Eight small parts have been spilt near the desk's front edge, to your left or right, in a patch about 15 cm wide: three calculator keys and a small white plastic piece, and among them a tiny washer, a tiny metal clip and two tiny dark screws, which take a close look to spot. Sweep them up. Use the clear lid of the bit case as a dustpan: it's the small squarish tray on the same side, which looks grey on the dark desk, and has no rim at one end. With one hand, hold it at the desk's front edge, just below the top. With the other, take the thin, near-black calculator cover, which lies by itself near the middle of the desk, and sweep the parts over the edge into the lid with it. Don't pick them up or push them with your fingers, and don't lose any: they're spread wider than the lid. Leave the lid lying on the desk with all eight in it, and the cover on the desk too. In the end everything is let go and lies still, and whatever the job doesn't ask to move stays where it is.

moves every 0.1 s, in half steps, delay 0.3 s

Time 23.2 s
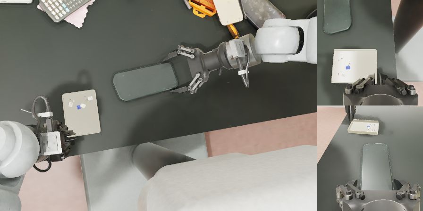C578 R550712284433572479470500595088e668594289 L489712242534594504516499401013e447614155

R532448518 L466452497
R524460515 L476464499
R513480508 L488480500
R503492504 L496492503e489488505
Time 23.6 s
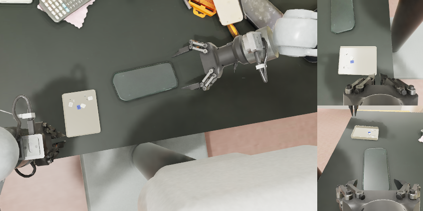C578 R555701286433571478469500595088e674588284 L483702241534594504516499401013e444607153

Le489490507
hold
hold
hold
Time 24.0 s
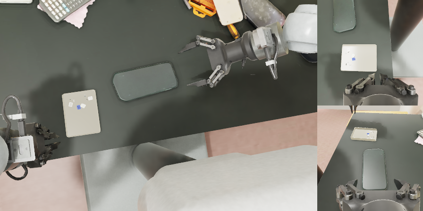C578 R557698287433571479470500595089e677585281 L480698241534594504516499401013e444604152

hold
hold
hold
hold
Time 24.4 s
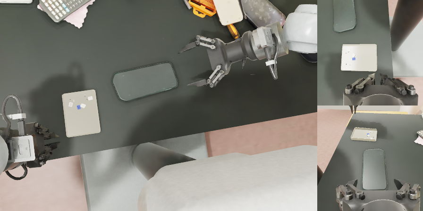C578 R557697287433571479470500595089e677585281 L480698241534594504516499401013e444603152

hold
hold
hold
hold
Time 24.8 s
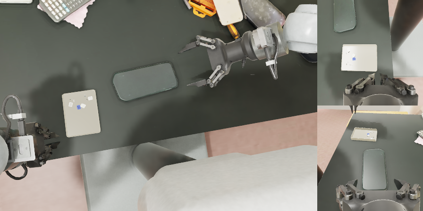C578 R557697287433571479470500595089e677585281 L480698241534594504516499401013e444603152

hold
hold
hold
hold
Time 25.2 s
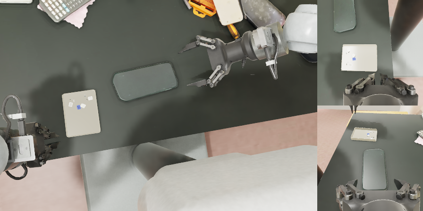C578 R557697287433571479470500595089e677585281 L480698241534594504516499401013e444603152

done
